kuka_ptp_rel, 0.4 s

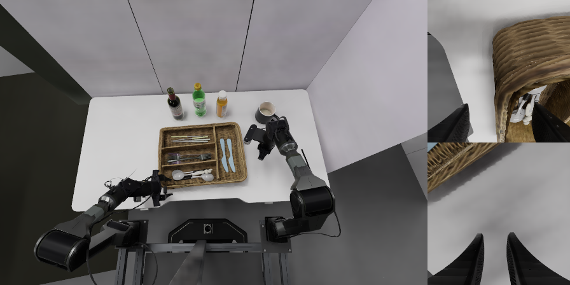R joints 10 98 -70 -2 67 -53, 317 -263 144, 1 0 -100, 88 -47 1, 19. L joints -18 75 -20 -59 32 -59, 171 149 82, 15 -53 -84, 99 7 13, 54. Camera 29 -39 1012, 35 -1 -94, -2 -100 1

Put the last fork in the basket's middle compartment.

R: GRIP(20.3)
L: PTP_REL {A1 9.30, A2 -11.17, A3 -5.34, A4 13.40, A5 16.58, A6 -10.19}
L: GRIP(54.8)
